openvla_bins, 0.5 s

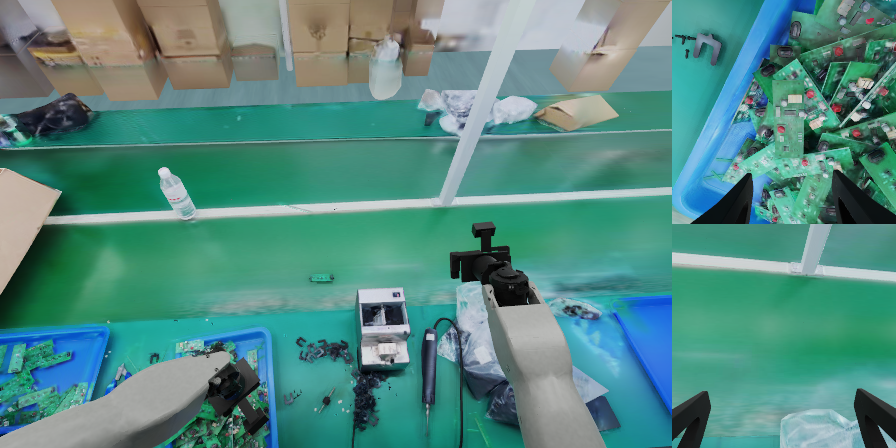R 342 76 841, 4 -25 97, 99 -11 -7, 89. L -224 398 782, -2 59 80, -73 54 -42, 49. Base. Camera 979, 0 -60 -80

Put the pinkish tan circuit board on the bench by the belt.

128 128 128 128 128 128 253 141 157 144 132 115 137 116 128 128 128
